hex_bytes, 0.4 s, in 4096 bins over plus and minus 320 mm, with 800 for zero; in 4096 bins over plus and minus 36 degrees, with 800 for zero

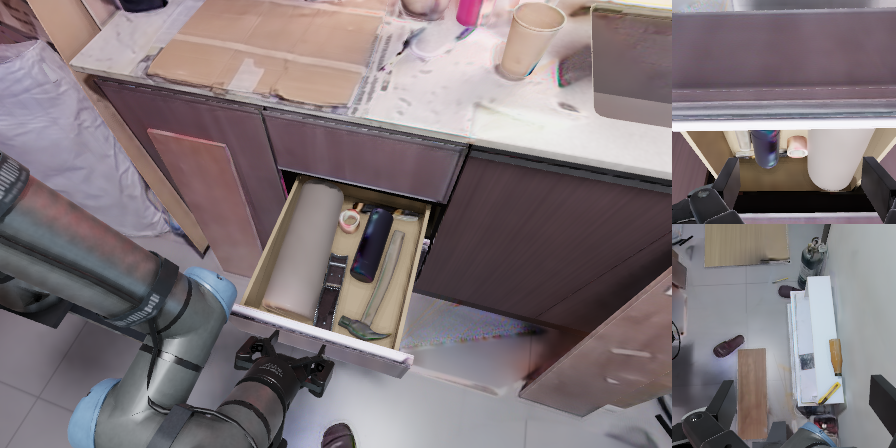R -490 -113 -397, 44 88 -15, -31 0 -95, 88. L -92 647 135, 19 77 61, -95 0 30, 80. Camera 898, -4 87 49, 100 5 0

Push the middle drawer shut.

80080080080080080000099281C9D181070181D14E
